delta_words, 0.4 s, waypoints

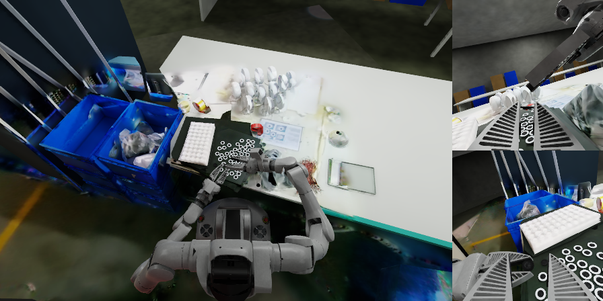R -4 1156 655, -86 41 31, 44 25 86, 62. L -37 1197 651, 54 -9 84, 82 27 -50, 22. Camera 1376, -2 84 54, 100 3 0

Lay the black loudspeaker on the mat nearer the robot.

R right 11 up 5 away 4 tipright 1 open 3 L tipaway 0 close 3
